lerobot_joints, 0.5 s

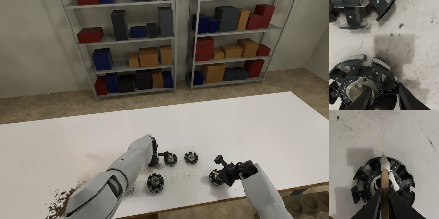R joints -7 -13 5 76 33 -33 54, 592 -221 62, 35 35 -87, 71 -71 0, 12. L joints 46 12 -60 -30 -32 15 58, 698 158 25, 6 1 -100, -100 0 -6, 33. Torso joints -65. Base. Camera 157 55 912, 76 2 -65, 0 -100 -3
{"right_j1.pos": -6.6, "right_j2.pos": -12.5, "right_j3.pos": 4.8, "right_j4.pos": 75.6, "right_j5.pos": 32.8, "right_j6.pos": -33.3, "right_j7.pos": 54.4, "right_grip.pos": 13, "left_j1.pos": 46.3, "left_j2.pos": 11.7, "left_j3.pos": -59.8, "left_j4.pos": -30.0, "left_j5.pos": -31.5, "left_j6.pos": 14.6, "left_j7.pos": 58.0, "left_grip.pos": 37, "t1.pos": -65.0, "forward.pos": 0.0, "left.pos": 0.0, "turn_left.pos": 0.0}

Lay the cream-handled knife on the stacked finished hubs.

{"right_j1.pos": -7.0, "right_j2.pos": -12.5, "right_j3.pos": 4.9, "right_j4.pos": 75.2, "right_j5.pos": 32.5, "right_j6.pos": -32.8, "right_j7.pos": 54.8, "right_grip.pos": 0, "left_j1.pos": 46.3, "left_j2.pos": 11.7, "left_j3.pos": -59.5, "left_j4.pos": -30.2, "left_j5.pos": -31.5, "left_j6.pos": 14.6, "left_j7.pos": 57.5, "left_grip.pos": 52, "t1.pos": -65.0, "forward.pos": 0.0, "left.pos": 0.0, "turn_left.pos": 0.0}
